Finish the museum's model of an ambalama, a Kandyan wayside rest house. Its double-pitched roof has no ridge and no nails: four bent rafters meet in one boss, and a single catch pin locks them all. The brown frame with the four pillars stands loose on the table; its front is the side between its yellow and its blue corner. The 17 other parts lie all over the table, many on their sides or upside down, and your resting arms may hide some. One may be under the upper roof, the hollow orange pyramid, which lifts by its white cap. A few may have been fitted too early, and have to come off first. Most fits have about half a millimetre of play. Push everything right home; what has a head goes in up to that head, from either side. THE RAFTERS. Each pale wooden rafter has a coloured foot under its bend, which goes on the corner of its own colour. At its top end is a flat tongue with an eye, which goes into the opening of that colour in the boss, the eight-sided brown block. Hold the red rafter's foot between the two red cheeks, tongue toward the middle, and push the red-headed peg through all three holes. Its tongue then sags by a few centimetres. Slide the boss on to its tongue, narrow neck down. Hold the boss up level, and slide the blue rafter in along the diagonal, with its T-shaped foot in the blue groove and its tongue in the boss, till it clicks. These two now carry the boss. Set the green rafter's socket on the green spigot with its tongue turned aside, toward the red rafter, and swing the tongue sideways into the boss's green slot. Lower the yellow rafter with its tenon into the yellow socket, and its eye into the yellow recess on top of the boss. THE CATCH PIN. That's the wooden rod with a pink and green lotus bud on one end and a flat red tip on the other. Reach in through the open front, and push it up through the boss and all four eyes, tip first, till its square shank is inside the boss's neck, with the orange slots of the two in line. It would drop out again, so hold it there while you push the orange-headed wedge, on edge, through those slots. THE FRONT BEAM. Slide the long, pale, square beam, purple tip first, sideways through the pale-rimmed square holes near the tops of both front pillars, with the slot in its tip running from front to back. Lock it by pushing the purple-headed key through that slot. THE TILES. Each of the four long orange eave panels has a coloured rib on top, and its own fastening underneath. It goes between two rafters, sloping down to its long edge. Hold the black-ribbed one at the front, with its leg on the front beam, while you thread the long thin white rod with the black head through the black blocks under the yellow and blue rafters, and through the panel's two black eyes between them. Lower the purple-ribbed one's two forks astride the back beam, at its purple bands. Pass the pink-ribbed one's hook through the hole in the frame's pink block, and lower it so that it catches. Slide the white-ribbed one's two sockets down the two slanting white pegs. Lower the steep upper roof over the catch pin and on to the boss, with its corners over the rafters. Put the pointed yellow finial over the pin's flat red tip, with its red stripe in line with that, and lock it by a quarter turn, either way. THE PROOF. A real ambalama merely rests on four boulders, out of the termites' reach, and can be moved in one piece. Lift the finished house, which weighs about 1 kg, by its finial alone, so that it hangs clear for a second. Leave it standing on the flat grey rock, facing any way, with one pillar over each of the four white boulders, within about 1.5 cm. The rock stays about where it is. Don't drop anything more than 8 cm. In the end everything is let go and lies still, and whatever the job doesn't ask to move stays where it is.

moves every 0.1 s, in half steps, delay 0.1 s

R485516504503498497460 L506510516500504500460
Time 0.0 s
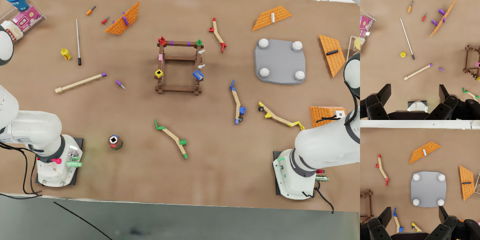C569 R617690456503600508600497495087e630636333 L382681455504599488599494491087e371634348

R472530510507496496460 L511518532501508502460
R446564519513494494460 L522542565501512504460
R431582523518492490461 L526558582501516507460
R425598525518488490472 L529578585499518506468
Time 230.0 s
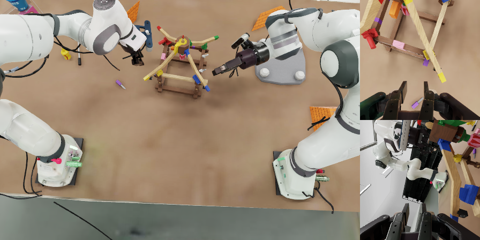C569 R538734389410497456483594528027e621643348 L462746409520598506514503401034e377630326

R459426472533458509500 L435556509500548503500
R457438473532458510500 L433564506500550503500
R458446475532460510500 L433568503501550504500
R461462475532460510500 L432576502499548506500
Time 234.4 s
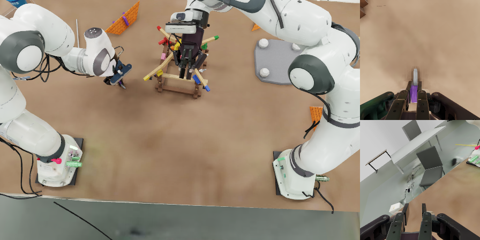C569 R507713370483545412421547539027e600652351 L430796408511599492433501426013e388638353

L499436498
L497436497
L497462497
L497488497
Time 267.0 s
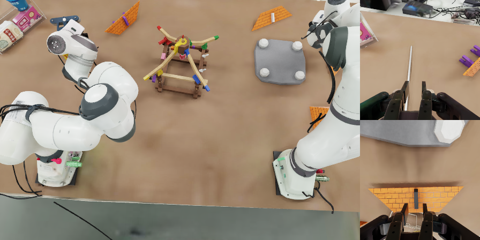C569 R695776453545589503492500600030e630650359 L378771460487572568598500519027e449691325

L498500504
L498502504
L500504503
hold
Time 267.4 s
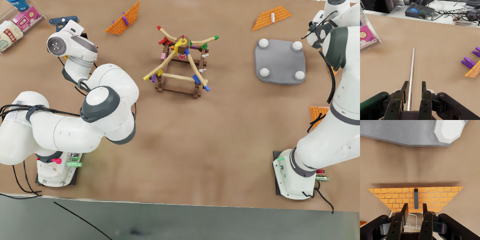C569 R695776453545589503492500600030e630650359 L377770460486571569598500520027e449693323

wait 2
L500510487500500500506
L500516474500500500506
L500528443500500500505
L501536422
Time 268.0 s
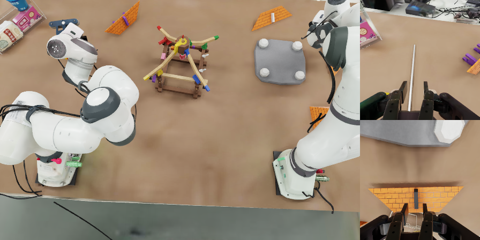C569 R695776453545589503492500600030e630650359 L377772458486572568598500520033e449693323

L500542409
L499540413
L497534427
L496528439
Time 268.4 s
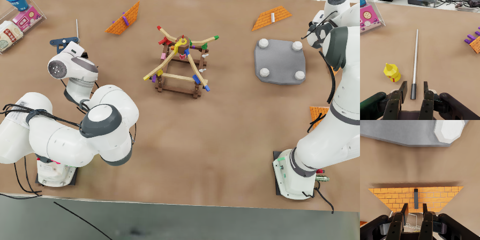C569 R695776453545589503492500600030e630650359 L377781439486572568598500520033e449695307

L500520459
L500514469
L500506487
L499502496
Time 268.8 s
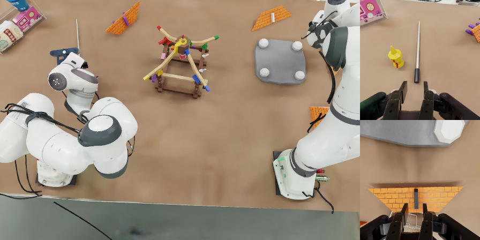C569 R695776453545589503492500600030e630650359 L376785430486572568598500520033e447697300

hold
hold
R514526501 L495520522
R530552501 L490540542
R534556503500500500500 L487546547
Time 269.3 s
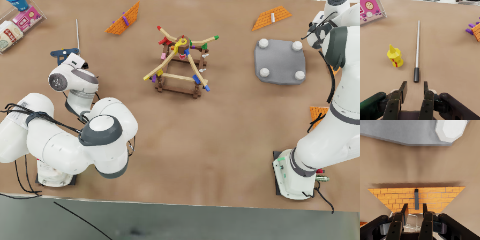C569 R697779452545589503492501600030e631652361 L376788432486572568598500520033e448699301

R527548504 L486542543
R519540505 L498536535
R518536503 L497528528
R517528504 L494522521
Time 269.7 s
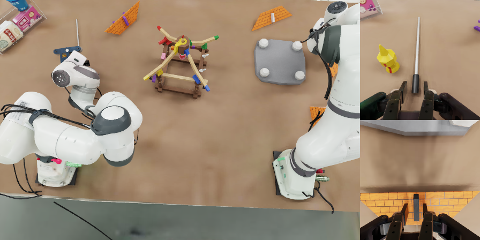C569 R703790452545589503492501600030e633658367 L374796441486572568598500520033e451708312

R504506505500500500469 L498508510502500499466
R498502501498500501469 L501502502502500499466
R497502500500500500472 L502500499500500500469
R500502500500500500482 L502500499500500500479
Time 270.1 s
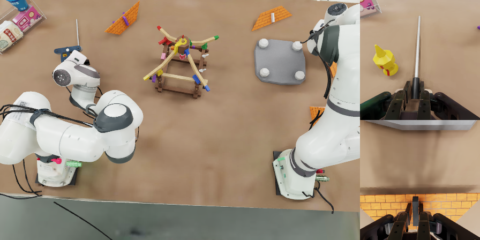C569 R704792453545590502492501600014e634660369 L374798443486571569598500520017e451711315

R502502499500500500488 L502500499500500500486
R502502499500500500489 L502500499500500500486
R502502499500500500489 L502500499500500500486
hold
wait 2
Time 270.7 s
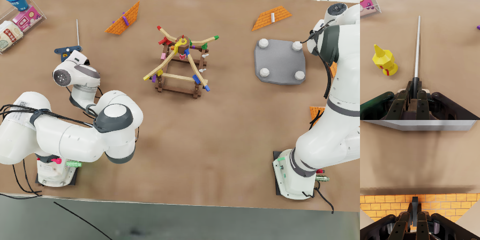C569 R704792453544590502492501600011e634660369 L374798443486571569598500520013e451711315

hold
R500492500 L499490498
R500482500 L499480498
R500460500 L500460500
R497442500 L503448500
R496430498 L502438499
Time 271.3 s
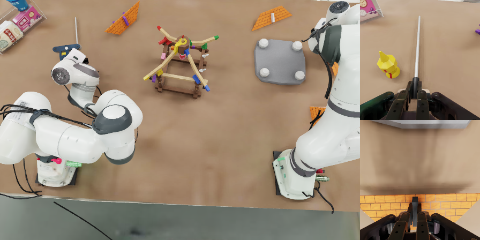C569 R704787453544590503492501600011e634658367 L373793443485571569598500520013e451708313

R497430497 L502434499
R497458497 L500460497
R499486496 L502488496
R497504497 L499506498
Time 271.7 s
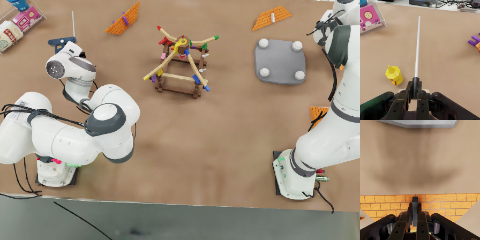C569 R704777453544590502492502600011e634652362 L374783442486571569598500520013e450700311

hold
R498492501 L501498504
R498492501
R498494501
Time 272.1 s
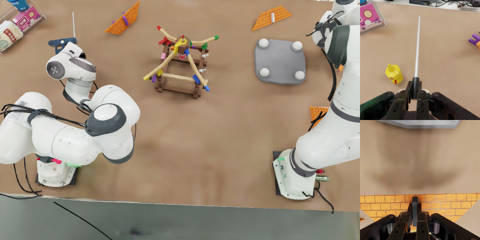C569 R704778453544590502492502600011e634653362 L374783442486572568598500520013e450700311

R500496500
hold
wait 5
R490490482 L502484496497508497490
R484480464500496500490 L505470491494516492490
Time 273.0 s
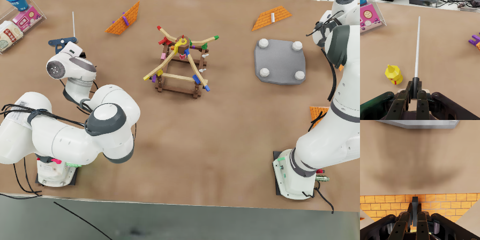C569 R704777453545590502492501600011e634651360 L374782443487571569598500519013e450699312

R462460428500490503490 L509440480484530484490
R448450405500486503490 L515422474478540479490
R435446393500486503490 L517418473477544475490
R433448397501486502490 L514428473478542477490
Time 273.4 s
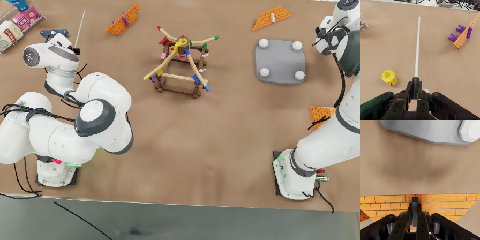C569 R696768438543590505484502599011e635641344 L377770439510579561599490497013e447687315

R431448404500484503490 L514440476477542478490e464412579
R428448403500484503490 L517444476477544478490e452412586
R423450406500484503490 L515452477478544477490
R418452410500482503490 L512460474477544478490
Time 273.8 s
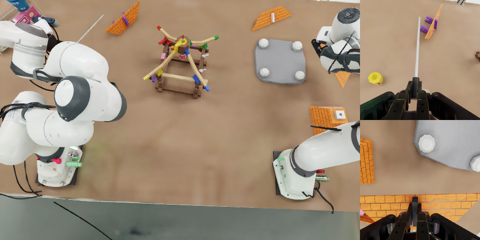C569 R681758418540591510473502596011e643633312 L380757434540582540590471469013e439670329

R415454412500482503490 L517470473475544479490
R416454414498482501490e528536355 L518472475477544478490
R411458417498482501490e526548368 L515482474477544478490
R404460421498482501490 L515490474477544478490
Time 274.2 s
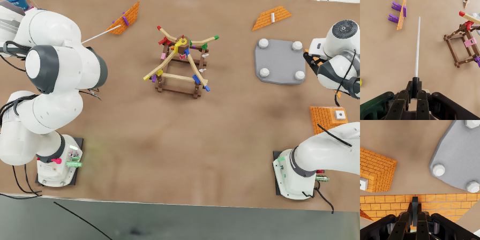C569 R662748400537592515460502591011e653639281 L384750428562578510570451448013e424657347

R401460426500480503490 L517498476477546478490
R396462427498480504490 L515502474477546478490
R393466433497480503490 L514510476477544478490
R390468438496480501490 L514516476475544479490
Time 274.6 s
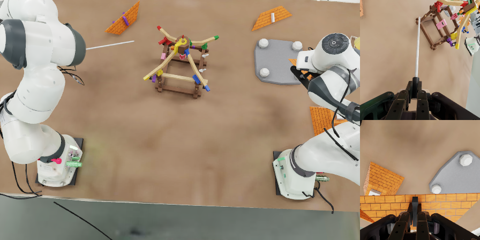C569 R641740385533592520446501584011e662652262 L387749423571566476542433438013e409652362

R383472446498480501490 L515526474475544479490
R381472450498480501490 L514532476475544479490
R379476457498480501490 L517536476478542479490
R377480464497480503490e510464562 L519538479479538481490
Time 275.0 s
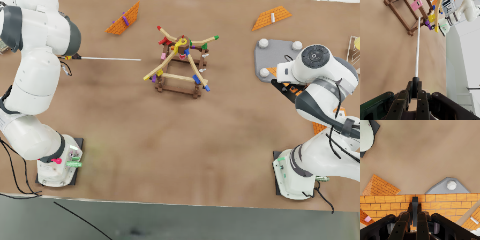C569 R617734374529593524433501574011e670656264 L390755418567549444510419442013e401660377

R373486475498480501490e487446573 L524528482484528487490
R370488480498480501490 L524520485488518492490
R369492489497480500490 L521508488495510497490
R370496496497480500490 L515506490496506498490
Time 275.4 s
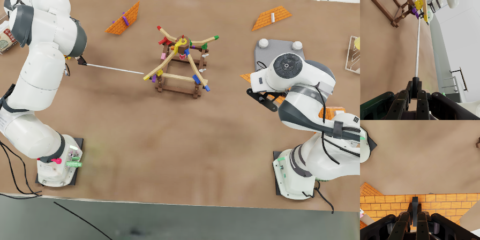C569 R590731368524593528422501563011e668646277 L395761415560537429493414449013e402670384

R368500503498480501490 L508504494
R369502504498480501490 L503502495
R372504512500482500490
R369508517500482500490
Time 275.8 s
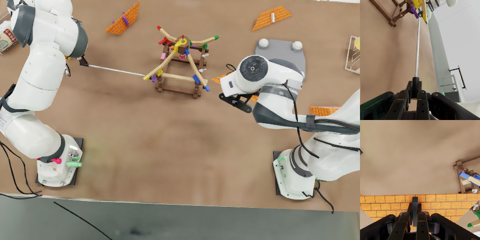C569 R563731369519593531413501550011e651636291 L396761414559537428492414450013e402670384

R370512524500482500490 L502500496
R372514527500482500490 L502500496
R375514533500480500490
R374518536500480500490
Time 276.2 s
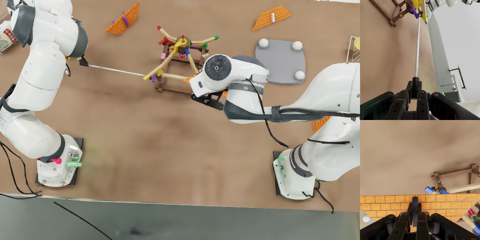C569 R536734374514593534407501537011e631632304 L396761414559536428492414450013e402671384

R378520543500484500490
R379524548500484500490
R394530548500486500490
R414536547500488500490
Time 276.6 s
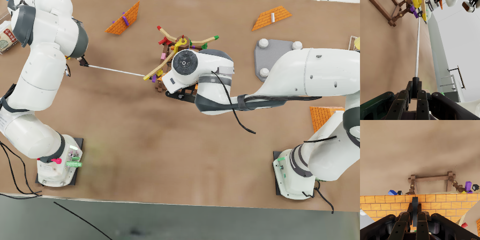C569 R511739383510593535403501525011e611635317 L396761414559536427492414450013e402671385

R445538537500492500490
R464538529
R483528517
R490520510500498500490
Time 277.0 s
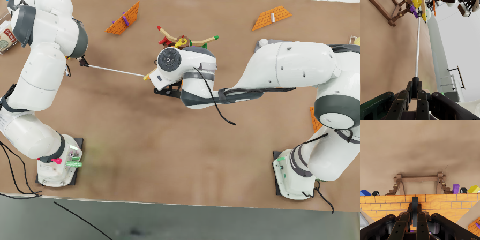C569 R501747390509593536402501521011e600640324 L396761414558536427492414451013e402671385

R495508504
R496504501
hold
hold
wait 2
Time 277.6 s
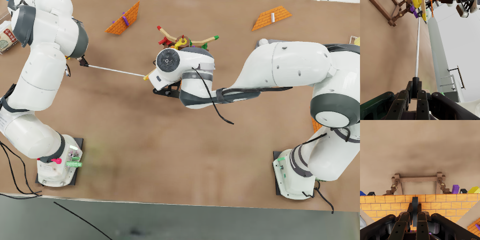C569 R500748391509593536402501521011e599641326 L396761414558536427492414451013e403671385

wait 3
R501504502
R500508503500500497490
R498506501
hold
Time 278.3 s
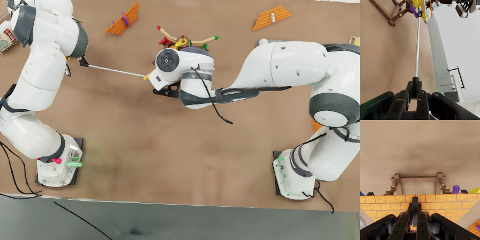C569 R500749391509593536402502520011e598641326 L396761414558536427492413451013e403671385

hold
R504498499
R504498499
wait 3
R503498500
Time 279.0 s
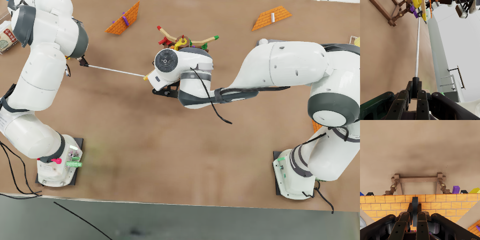C569 R500750391510593536402502520011e598642326 L396761414558536427492413451013e403671385

R503504503
R502510506
R501510504
R498512504
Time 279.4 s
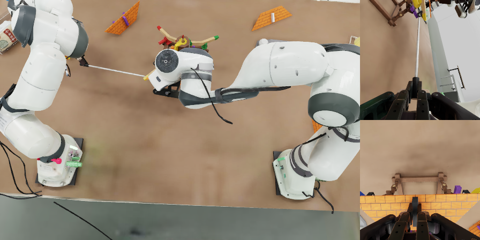C569 R501750391510593536402503520011e598642326 L396761414558536427492413451013e403671385

R498514504
R498512504
R498512507
R499510506
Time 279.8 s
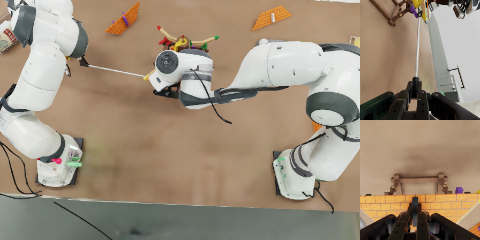C569 R501753392510593536402503520011e597642327 L396761414558536427492413451013e403671385

R498510504
R498512504
R499512506
R499512506
